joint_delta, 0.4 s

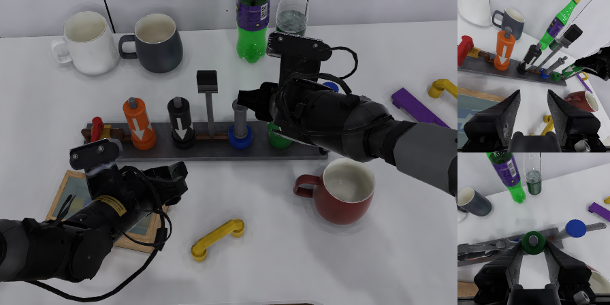R joints 42 108 -71 -45 35 82, 403 -80 142, 62 1 -78, -13 -99 -11, 36. L joints -45 92 -24 -30 -33 -19, 295 100 112, 74 -36 -56, -5 -87 49, 49. Camera -23 -13 719, 50 3 -86, 2 -100 -2

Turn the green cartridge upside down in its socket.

R510525513381497576486 L501502504508499492501
